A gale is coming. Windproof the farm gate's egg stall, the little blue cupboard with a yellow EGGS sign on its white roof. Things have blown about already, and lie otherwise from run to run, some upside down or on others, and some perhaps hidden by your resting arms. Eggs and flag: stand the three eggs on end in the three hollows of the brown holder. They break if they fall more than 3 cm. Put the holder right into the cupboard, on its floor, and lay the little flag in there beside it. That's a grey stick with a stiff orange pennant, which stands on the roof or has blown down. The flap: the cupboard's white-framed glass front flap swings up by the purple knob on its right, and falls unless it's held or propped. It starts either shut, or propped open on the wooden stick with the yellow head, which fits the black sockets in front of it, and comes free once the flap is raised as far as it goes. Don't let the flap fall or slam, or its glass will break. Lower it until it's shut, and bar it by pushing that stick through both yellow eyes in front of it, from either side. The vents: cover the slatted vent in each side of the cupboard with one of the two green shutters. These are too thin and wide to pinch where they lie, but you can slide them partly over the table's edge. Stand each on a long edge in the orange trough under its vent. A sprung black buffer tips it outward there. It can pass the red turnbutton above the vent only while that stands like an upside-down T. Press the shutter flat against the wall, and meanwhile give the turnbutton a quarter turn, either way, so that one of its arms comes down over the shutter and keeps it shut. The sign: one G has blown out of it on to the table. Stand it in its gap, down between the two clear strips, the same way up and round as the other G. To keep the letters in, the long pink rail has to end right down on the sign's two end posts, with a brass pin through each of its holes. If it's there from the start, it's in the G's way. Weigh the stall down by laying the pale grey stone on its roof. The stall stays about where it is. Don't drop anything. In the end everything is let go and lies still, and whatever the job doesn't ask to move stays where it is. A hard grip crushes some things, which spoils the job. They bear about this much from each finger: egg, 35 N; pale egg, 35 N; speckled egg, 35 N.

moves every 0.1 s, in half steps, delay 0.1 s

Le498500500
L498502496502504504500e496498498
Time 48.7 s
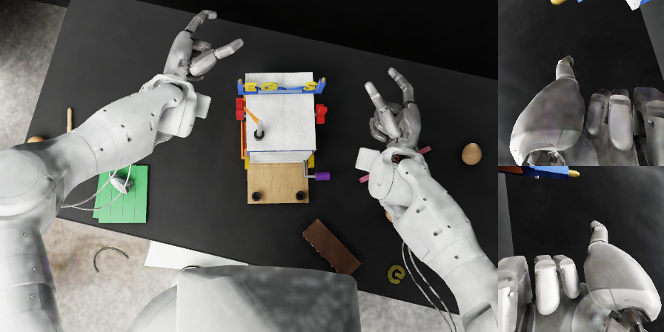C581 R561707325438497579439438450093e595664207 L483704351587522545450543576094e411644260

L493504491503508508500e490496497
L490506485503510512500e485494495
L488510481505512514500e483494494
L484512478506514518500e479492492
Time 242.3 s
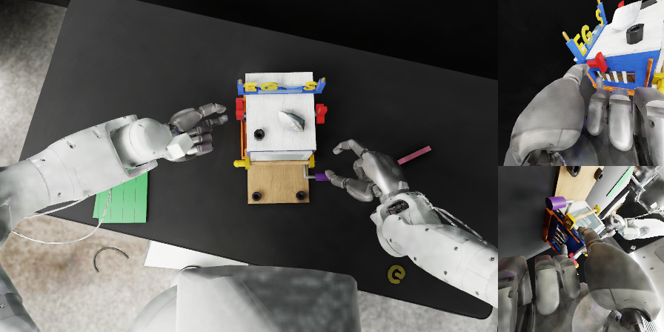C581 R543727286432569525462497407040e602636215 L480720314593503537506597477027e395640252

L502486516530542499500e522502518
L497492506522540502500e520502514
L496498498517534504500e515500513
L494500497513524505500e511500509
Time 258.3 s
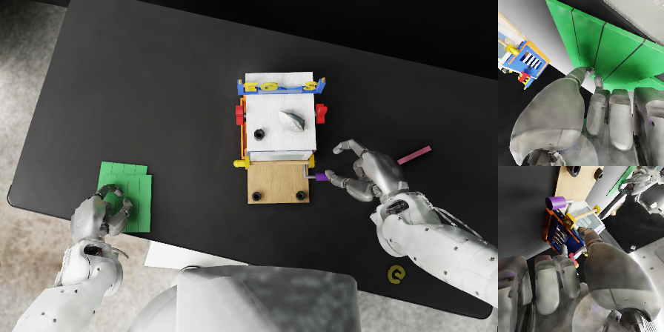C581 R543727286432569525462497407040e602636215 L418750270539580546421502562009e389661177

L507510471
L509510467
L500500500500500500500
L500500500
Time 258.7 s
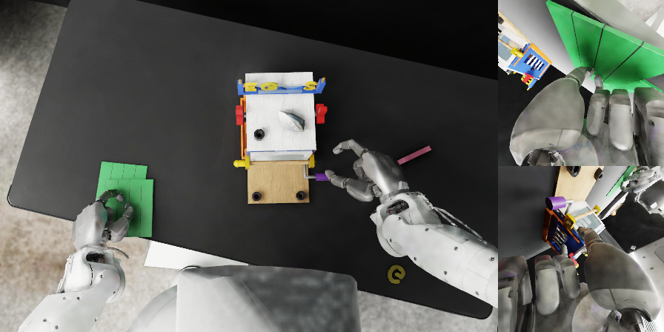C581 R543727286432569525462497407040e602636215 L419750267539580547422502562009e389660175

L501502492
L501500494
hold
hold
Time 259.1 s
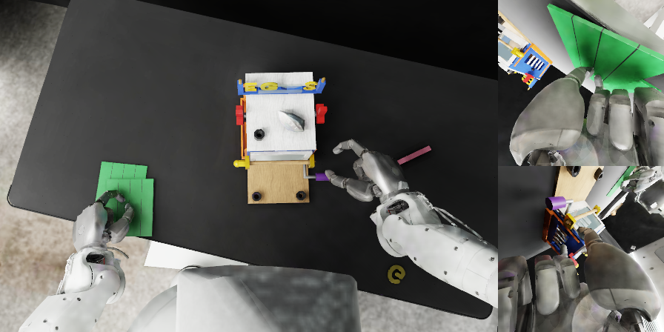C581 R543727286432569525462497407040e602636215 L419750266539579547421502562009e389660175

hold
L502502496
L501502494
L503502492
L505502489
L503502490
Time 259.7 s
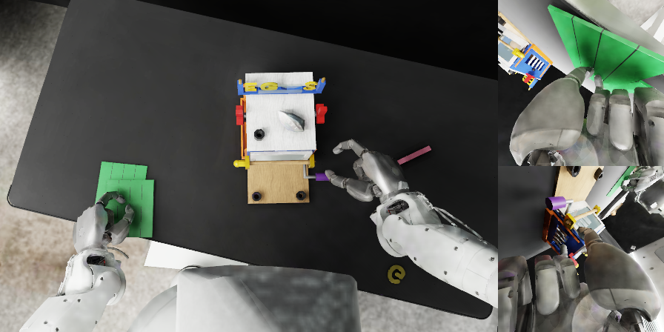C581 R543727286432569525462497407040e602636215 L420750265539579547421501562009e390660174

L501502492e513502485
L503502492e514504482
L503504490
L503504492
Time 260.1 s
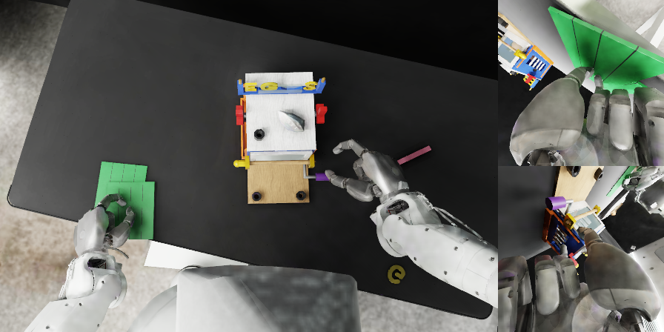C581 R543727286432569525462497407040e602636215 L420750264539579547421501562009e391660172

L503502492
L503502490
L501502492
L501502492
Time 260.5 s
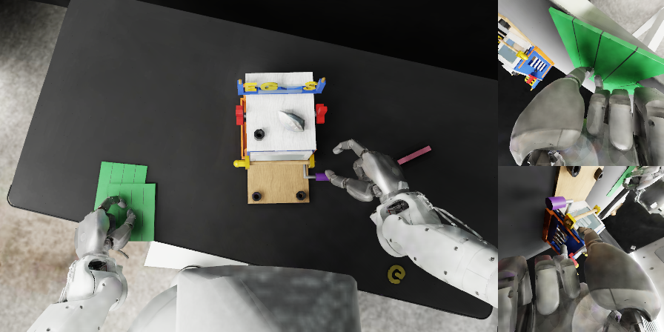C581 R543727286432569525462497407040e602636215 L421750263539579547421501562009e392660171

L503502492e511502485
L503502492e513502485
L503504490
L503504492
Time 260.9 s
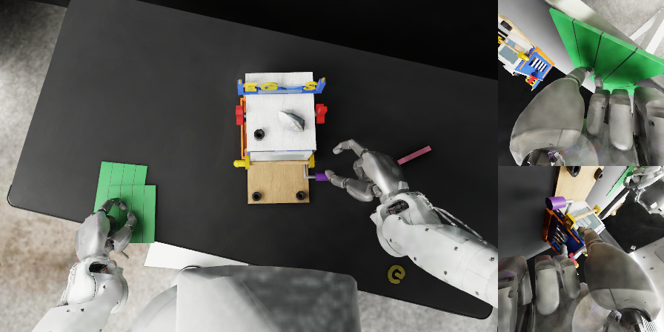C581 R543727286432569525462497407040e602636215 L421750262539579547421501562009e393660169

L501502494
L501502494
L500502496
hold
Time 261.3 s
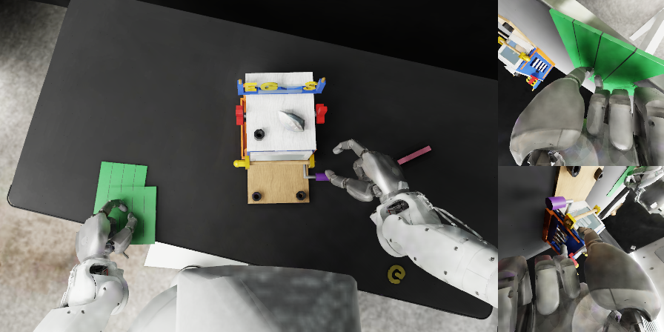C581 R543727286432569525462497407040e602636215 L421750261539579547421501562009e393660169

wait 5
L500498498
L500492498
L500458500498500500522
L500424502498500500522
L500454500500500500510
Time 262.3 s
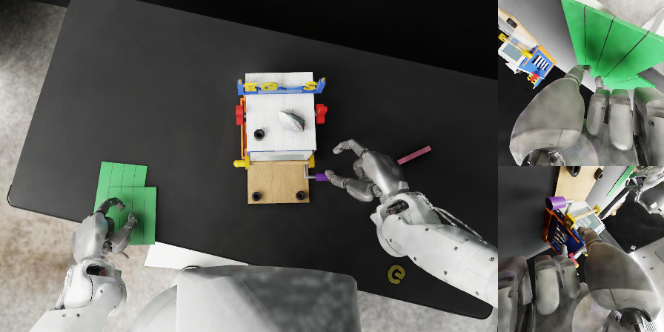C581 R543727286432569525462497407040e602636215 L421746261539580546421502562019e391657168

L500492496
hold
hold
hold
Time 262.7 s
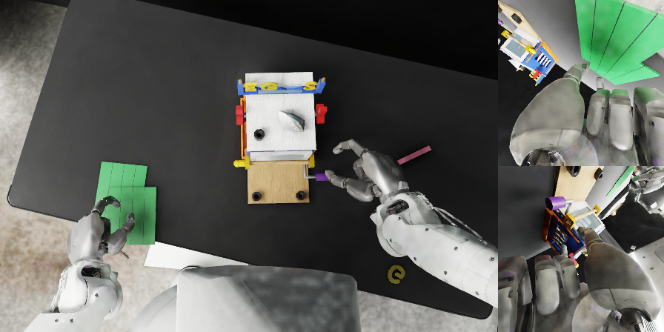C581 R543727286432569525462497407040e602636215 L421740260539580546421502562029e388653167

hold
L500502498498504500500e494496505
L501508490490516501500e478484516
L504516476482530500500e461468530
L502518462474540499500e448454543
L501518448465546495500e442442558
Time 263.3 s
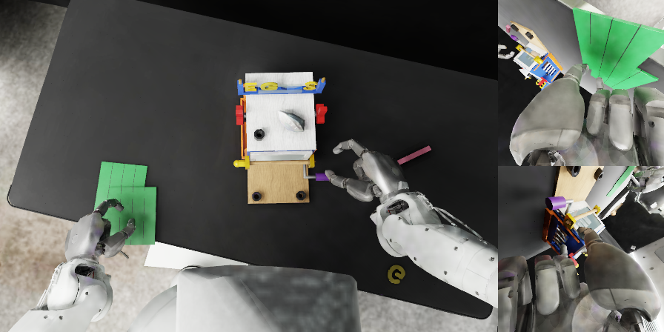C581 R543727286432569525462497407040e602636215 L422742258544583535429507570029e384650170

L499512436461550492500e443434572
L497502428457552490500e448428584
L496488424455550489500e459428589
L495478428456544486500e471434589
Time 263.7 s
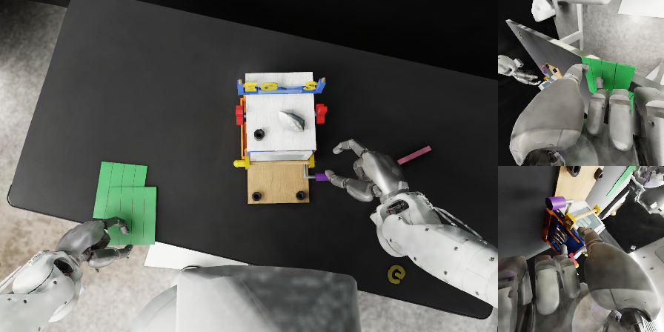C581 R543727286432569525462497407040e602636215 L422744244555583491460535585029e372636185

L495470436458536486500e481442586
L495468446463528490500e492452575
L496472462471520491500e498464557
L498482478483512494500e499480534
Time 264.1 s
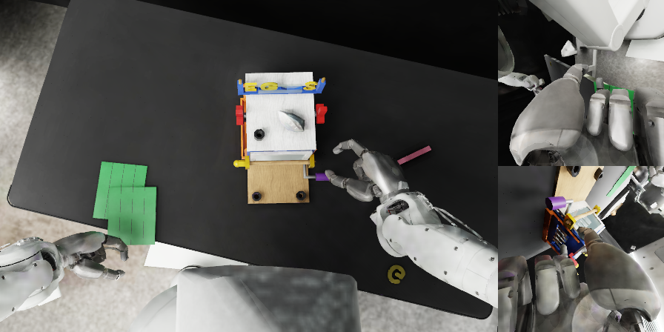C581 R543727286432569525462497407040e602636215 L422738230555568452488563576029e368623202

L499492492494506499500e499492512
hold
hold
hold
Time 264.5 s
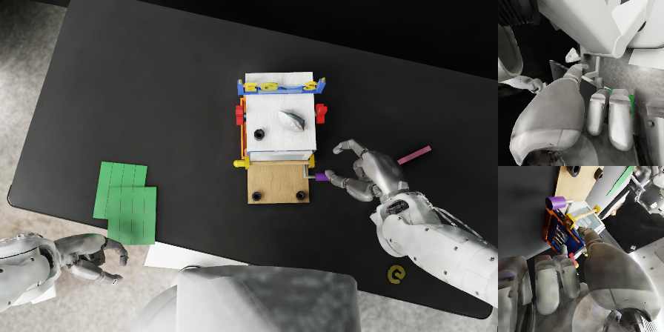C581 R543727286432569525462497407040e602636215 L422736227554563444494569572029e368621207

hold
L494504499498496500500e500502498
L481512496492490503500e499508494
L467522491482480502500e501516490
L457530488474470501500e503524486
L455534489470464499500e503532486
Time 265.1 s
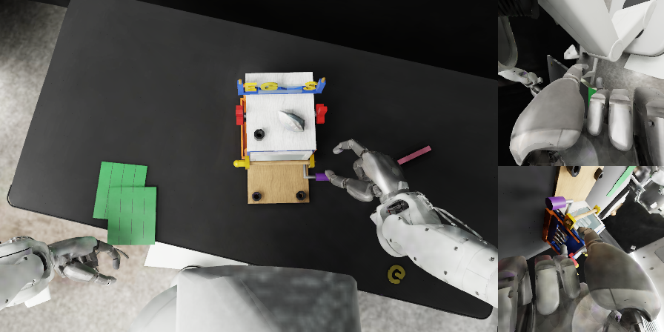C581 R543727286432569525462497407040e602636215 L416740225559558444485576563029e368624205

L456536486467458493500e507540485
L463536490467454489500e509548489
L472534497466454485500e512554495
L481532508470454481500e516558500
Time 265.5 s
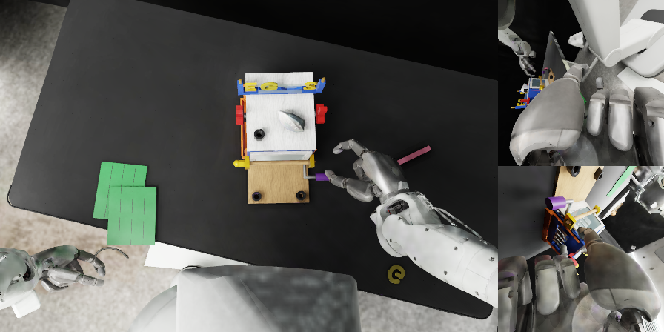C581 R543727286432569525462497407040e602636215 L407747222577543452474589537029e369631203

L490528521474454479500e521560508
L495522535477458476500e524560516
L497516549483462476500e527558523
L498510561490466479500e527552527
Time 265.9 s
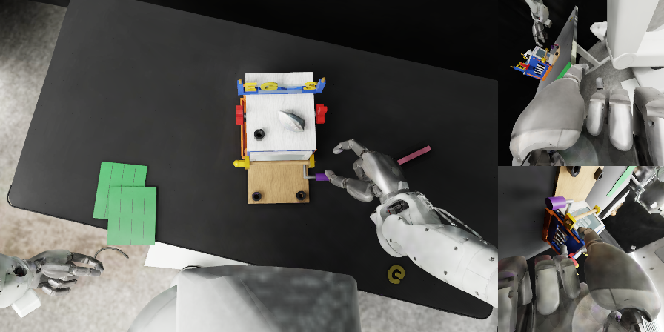C581 R543727286432569525462497407040e602636215 L403753226596518478483598506029e374645205

L499504566494472481500e527544529
L499500564498478482500e527538529
L500496562503484486500e523530528
L501494546503490490500e516520520
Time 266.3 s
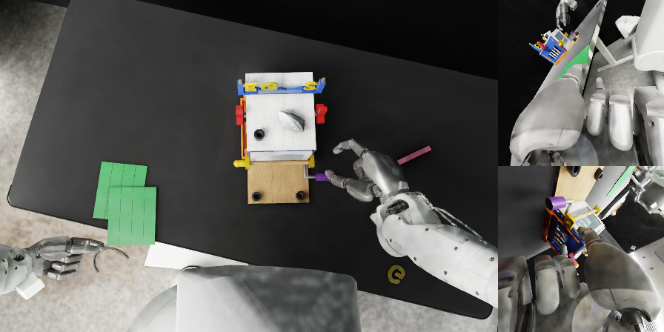C581 R543727286432569525462497407040e602636215 L402754239600504497496600499029e379654211

L501494528501494494500e509510513
L501498512e503502506
hold
hold
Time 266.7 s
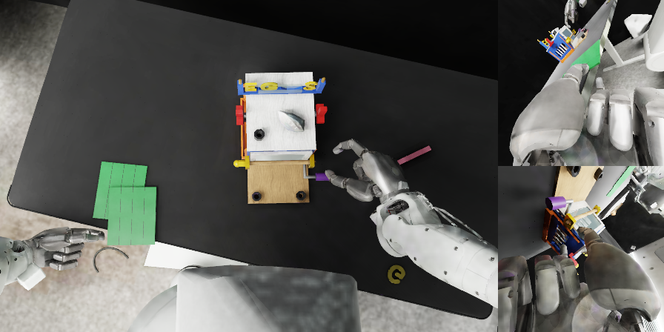C581 R543727286432569525462497407040e602636215 L402753244600500501500600500029e382656213

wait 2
L512500499
L524500500
L526500499
L514500499
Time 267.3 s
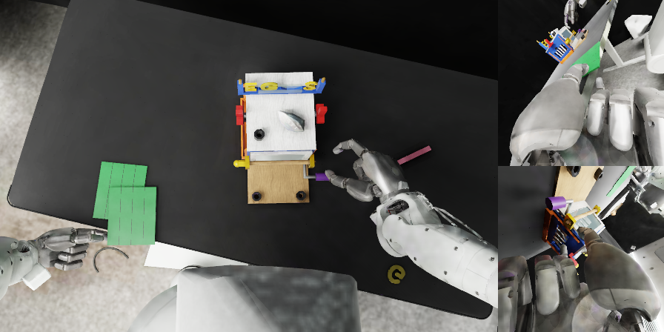C581 R543727286432569525462497407040e602636215 L406753244600499501501600500029e381655213

L514500499
L522500500
L524500500
L516500500
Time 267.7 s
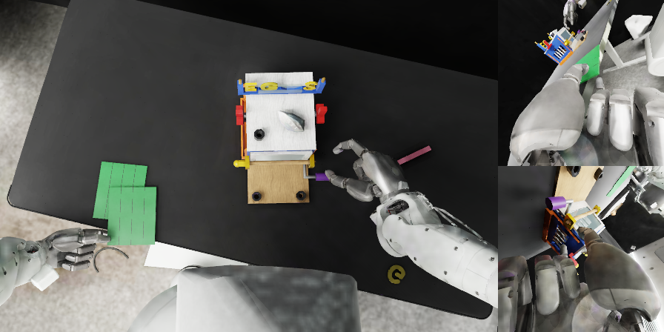C581 R543727286432569525462497407040e602636215 L410753244600499501501600500029e380654213

L504500502500498502469
L498500500500498502469
L498500500
hold
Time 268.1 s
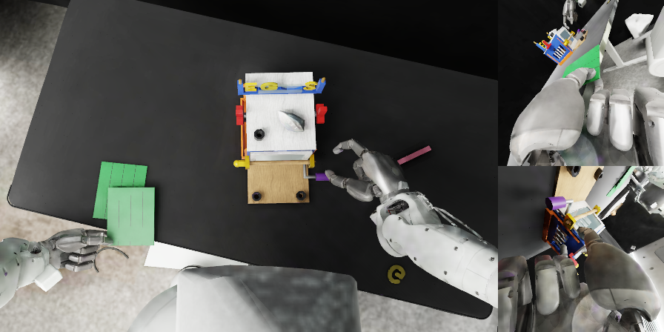C581 R543727286432569525462497407040e602636215 L412753244600500502500600500001e379653213

hold
hold
L500488500
L500476500
L498452500
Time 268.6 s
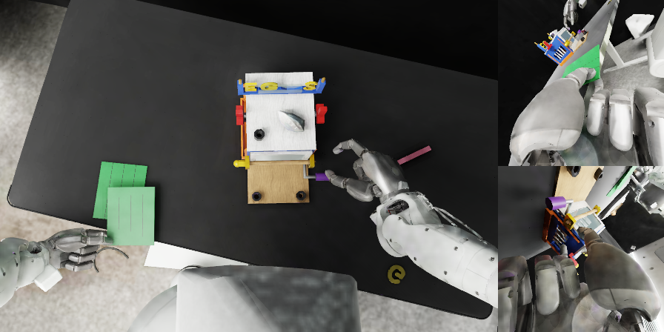C581 R543727286432569525462497407040e602636215 L412752244600500502500600500001e378652213

L498432500
L494458501
L494490501
hold
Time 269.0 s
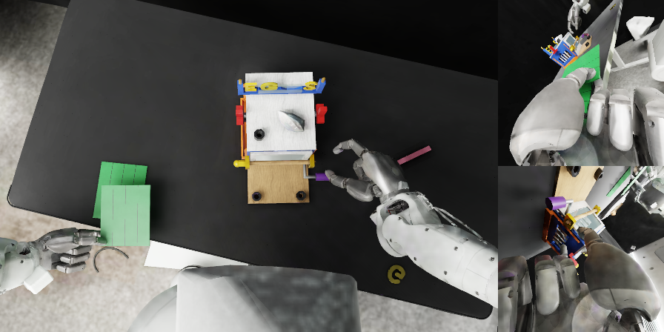C581 R543727286432569525462497407040e602636215 L412742244600500502500600500001e373640214

hold
L502500502e500500502
L503498512502502502500e501496508
L504496524505504506500e500490516
L505494534507504509500e500484522
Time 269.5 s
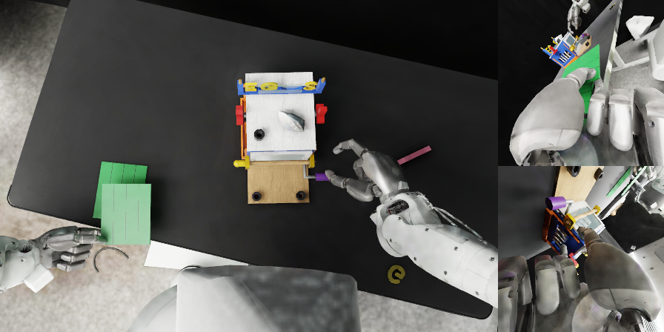C581 R543727286432569525462497407040e602636215 L412742246600502501498600501001e373640216

L502492544507504511500e499480526
L499488552507504513500e499474528
L496484557510504517500e499466528
L490480559512502519500e499460526
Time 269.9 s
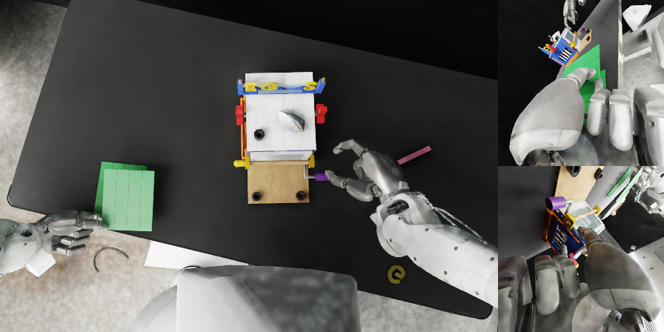C581 R543727286432569525462497407040e602636215 L412740255599511498489599506001e373635221

L482476560512498521500e496456522
L476472559510494521500e496454517
L469470555510492521500e495454509
L465468552510490521500e494454501
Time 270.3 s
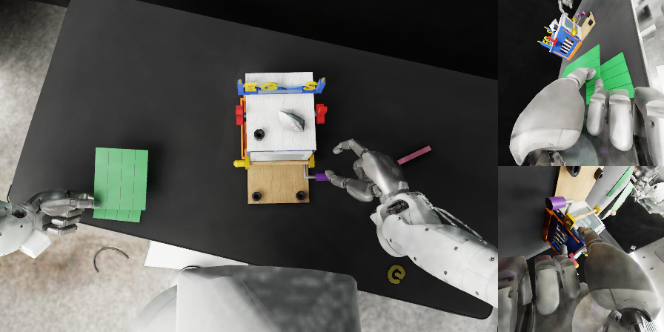C581 R543727286432569525462497407040e602636215 L408735267596527502473595513001e372626225

L462468544510486521500e493456493
L464470538510484519500e493460487
L465472530508482515500e494466482
L466476522505480514500e494472481
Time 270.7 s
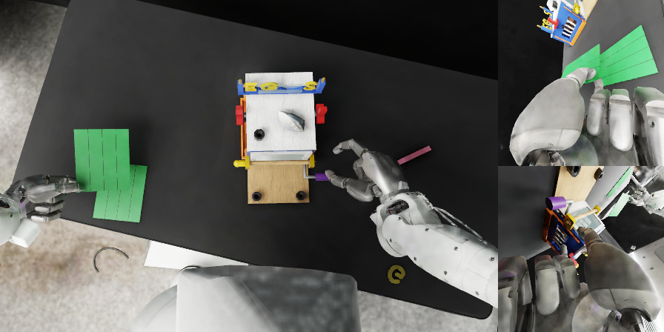C581 R543727286432569525462497407040e602636215 L400729275590540514458589516001e371617223

L469482513505480512500e494478479
L477486508503482508500e494484479
L482488504503486506500e494490479
L486490503502488504500e494494479
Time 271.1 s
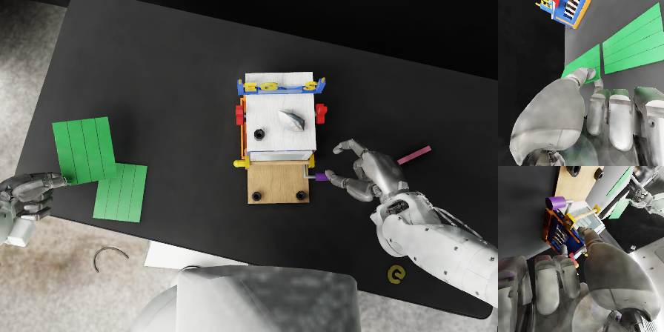C581 R543727286432569525462497407040e602636215 L395725278585546526450586512001e370613220

L493492509502490502500e496500480
L499494508502494500500e497502488
L501494508e499500494
hold
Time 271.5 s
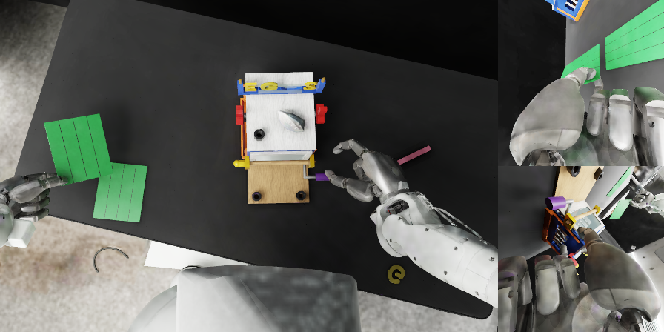C581 R543727286432569525462497407040e602636215 L393724278582547533448585510001e369612216

hold
hold
hold
L504502504e500502504
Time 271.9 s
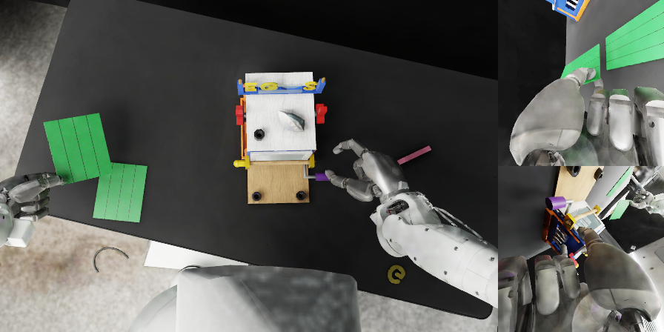C581 R543727286432569525462497407040e602636215 L393724278582547533448585509001e369612217

L520508516498500500500e504506518
L541516532494502501500e510512535
L563522542492504503500e515518553
L581526548490504503500e523520568
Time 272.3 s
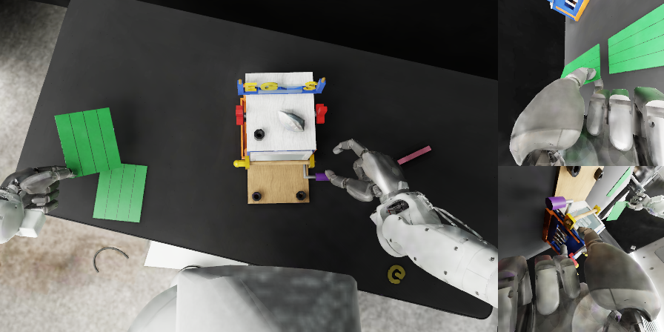C581 R543727286432569525462497407040e602636215 L399727283582549531447584507001e371614222

L601520560490506503500e535518583
L613518561487508507500e545514590
L622516556485508510500e558510595
L629510547485508512500e572504597
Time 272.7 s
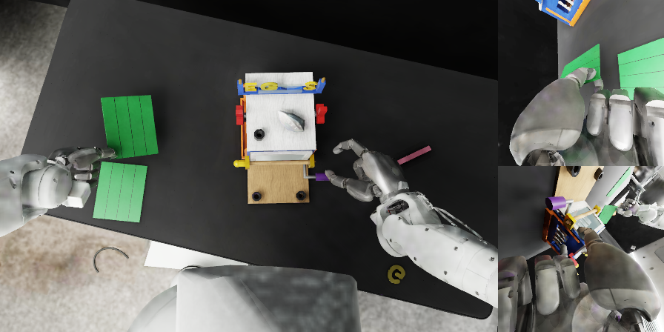C581 R543727286432569525462497407040e602636215 L421732295580555523443582501001e379617239

L630504537484510516500e584496594
L628496529484510520500e595488587
L619490520486508524500e602478578
L609484509489508525500e609472567
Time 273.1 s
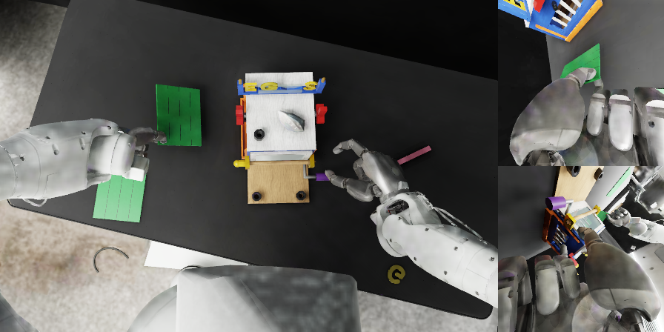C581 R543727286432569525462497407040e602636215 L448732302573568511432573494001e398616258

L597478500491506527500e610466553
L584474493493506527500e607464539
L569474489495504527500e601466528
L555474488497502526500e594468517
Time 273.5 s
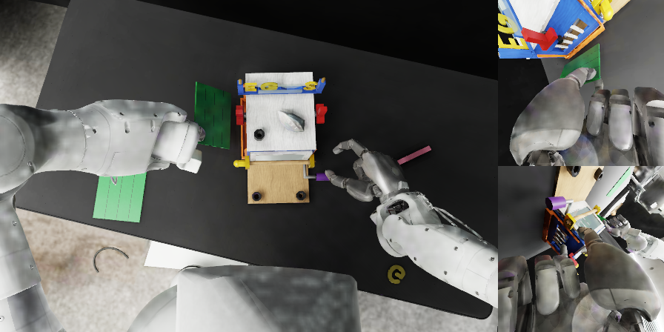C581 R543727286432569525462497407040e602636215 L467728301557582503419557491001e420609269

L543476488498502524500e581470508
L531478489500500520500e564476501
L521484492499500514500e546482499
L512490497501500508500e528490499
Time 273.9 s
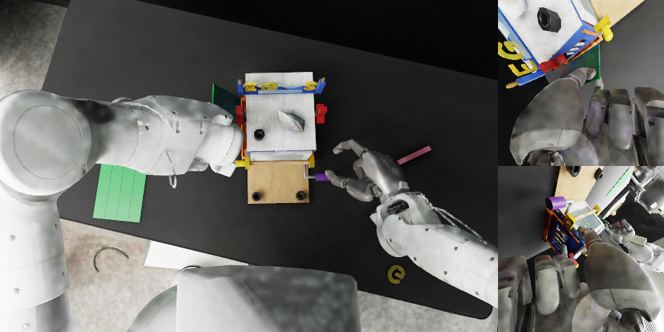C581 R543727286432569525462497407040e602636215 L476723298543590502410543491001e436604271

L502496500e510494499
hold
hold
hold
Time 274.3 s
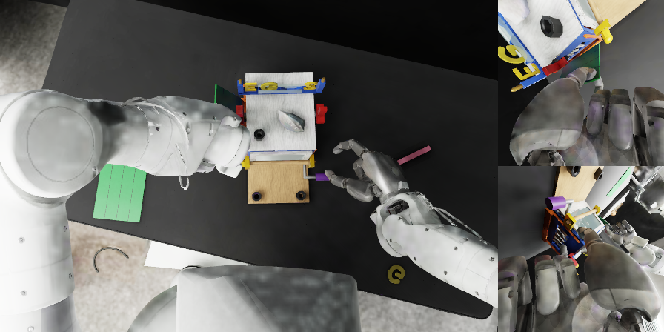C581 R543727286432569525462497407040e602636215 L476722298541591502409541490001e439603271

hold
L502500502
L506500499498498502500
L506502499e534490497
L506502499498496502500e540486496
L510498501
L508500499
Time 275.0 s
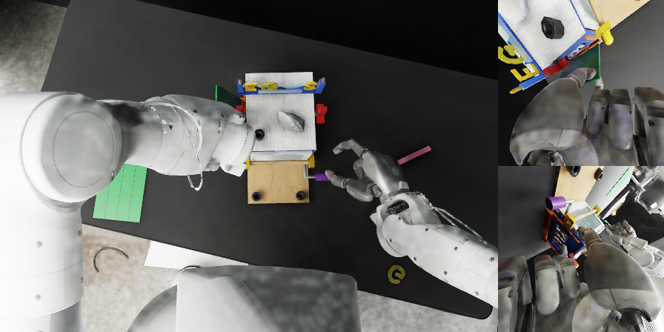C581 R543727286432569525462497407040e602636215 L478723298539592502409539488001e445601270

L506502499498496502500
L506502499e543488492
L508500499e549484489
L508498503500500500500
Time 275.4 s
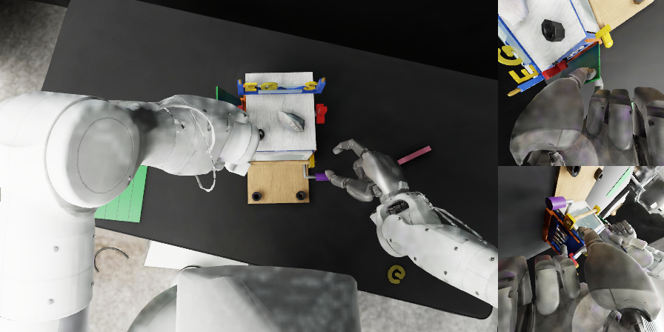C581 R543727286432569525462497407040e602636215 L478723297538592502409538485001e449600270

L504502502
L504504500500500502500
L506504499e529498493
L506504499e531498493
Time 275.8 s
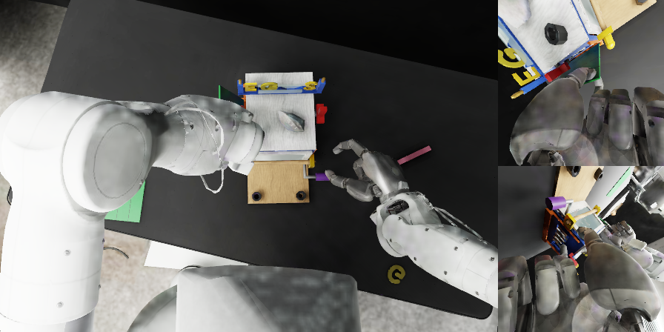C581 R543727286432569525462497407040e602636215 L480723298538593502409538485001e453600269

L508502501500500502500
L504502500
L502504500
L500506500
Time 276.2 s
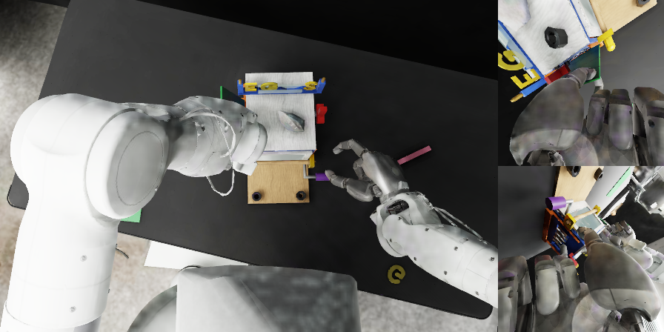C581 R543727286432569525462497407040e602636215 L481724298537593502408537485001e457600268

L500506500
L500506500
L500506500
L502506500
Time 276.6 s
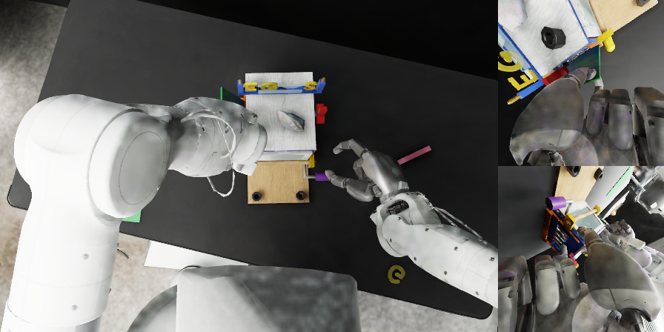C581 R543727286432569525462497407040e602636215 L481725298537593502408537485001e457601268

L502506500
L500506500
L500506500
L500506502
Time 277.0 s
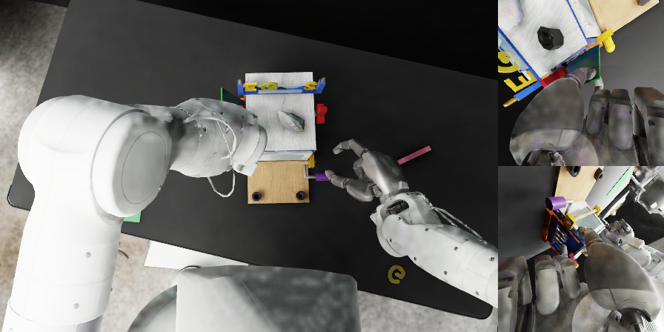C581 R543727286432569525462497407040e602636215 L481726298537593502408537485001e458602268

L500500500
L500500500
hold
hold
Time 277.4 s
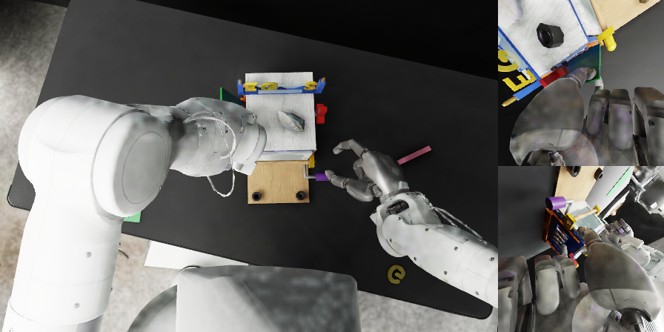C581 R543727286432569525462497407040e602636215 L480727298537593502408536485001e458602268

L502494500
L502486500
L498488500
L494494499
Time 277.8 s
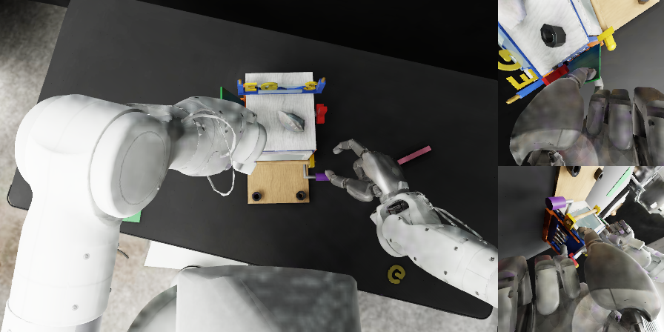C581 R543727286432569525462497407040e602636215 L480725298537593502408536485001e457601268

L494496499
L494496501502500498500
L494496501
L496496500
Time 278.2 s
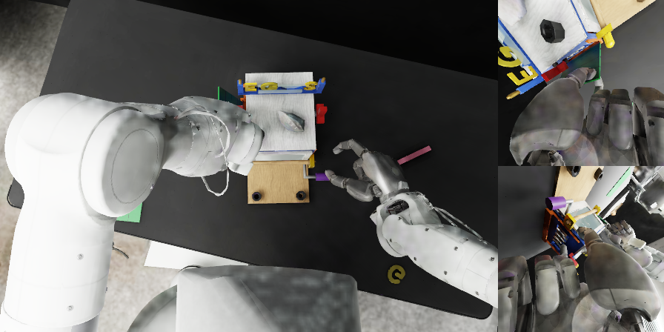C581 R543727286432569525462497407040e602636215 L479724298537593503408537485001e456600268

L496496500
L496498500500500498500
L496498500
L494496499
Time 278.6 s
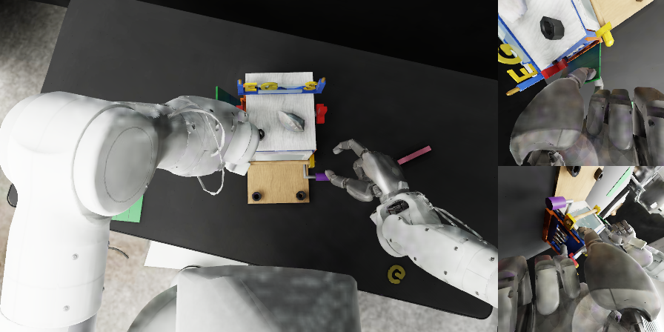C581 R543727286432569525462497407040e602636215 L478724298538592503409538485001e455599268

L494496501
L496498500500500498500
L496498500
L496498500e504492498
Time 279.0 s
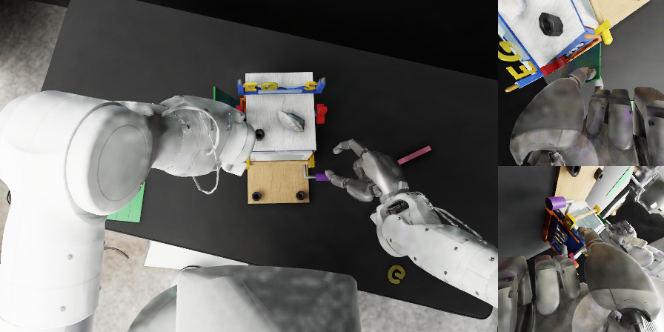C581 R543727286432569525462497407040e602636215 L476723297539592503409539484001e454598268

hold
hold
hold
hold
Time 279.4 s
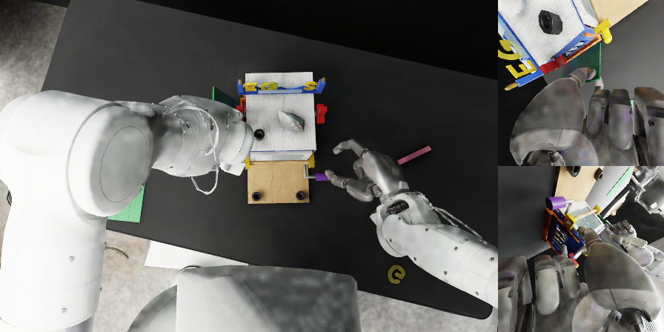C581 R543727286432569525462497407040e602636215 L476723297539592503409539484001e454597268

L504500502
L506500501
L506500499
L506500501
L506500501
